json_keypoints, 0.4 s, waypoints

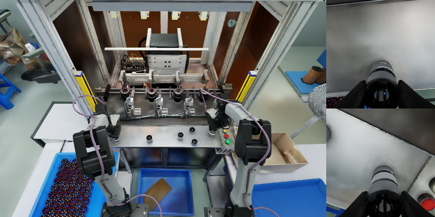R 435 -212 72, 13 8 -99, 46 -89 -1, 34. L 362 352 76, 27 -1 -96, -4 -100 0, 34. Camera -103 60 876, 64 3 -77, 5 -100 0
{"right": {"points": [419.1, -221.2, 190.2, 422.5, -188.3, 71.8, 447.3, -236.0, 71.4]}, "left": {"points": [329.6, 353.3, 191.6, 361.3, 325.3, 76.1, 363.6, 379.1, 76.2]}}

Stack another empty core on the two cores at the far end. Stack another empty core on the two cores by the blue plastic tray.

{"right": {"points": [414.8, -223.4, 191.6, 421.0, -193.8, 73.1, 442.6, -235.3, 73.2]}, "left": {"points": [328.8, 352.4, 189.9, 359.6, 329.5, 74.2, 361.5, 372.9, 74.2]}}
